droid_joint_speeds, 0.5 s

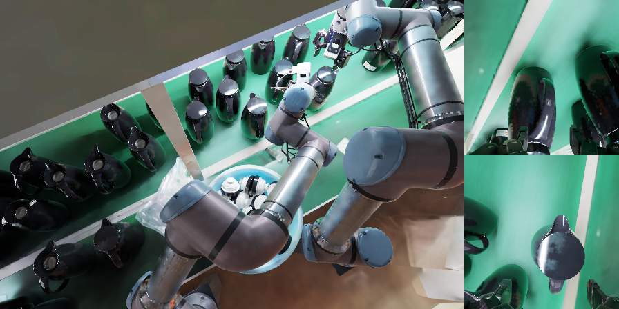R joints 58 -67 72 -94 -91 231, 644 -485 269, -1 1 -100, -97 -22 1, 87. L joints 26 -48 71 -157 -87 -2, 585 -396 221, 40 -58 -71, 82 57 0, 52. Camera 191 90 1016, 31 -13 -94, -39 -92 0

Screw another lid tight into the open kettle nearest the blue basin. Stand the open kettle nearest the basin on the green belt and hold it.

[0.00, 0.00, 0.00, 0.00, 0.00, 0.00, 0.00, 0.00, 0.00, 0.00, 0.00, 0.00, 0.00, 0.41]
